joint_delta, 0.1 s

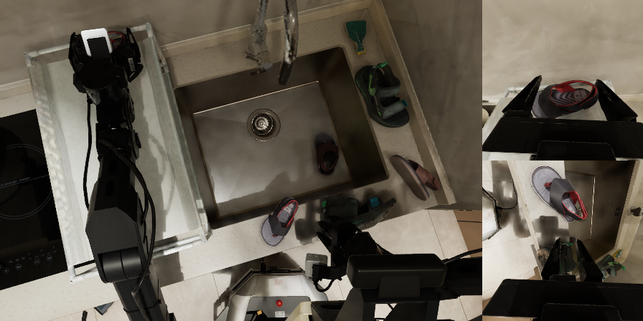R joints 68 97 -45 -17 -37 -58, 240 -16 303, 46 38 -80, 85 8 52, 26. L joints 10 109 -101 -24 6 4, 637 445 448, 94 27 -21, 24 -96 -17, 94. Camera 295 194 1054, 14 -3 -99, -2 -100 3

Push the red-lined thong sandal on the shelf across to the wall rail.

R464507444550503571501 L500500500500500500501
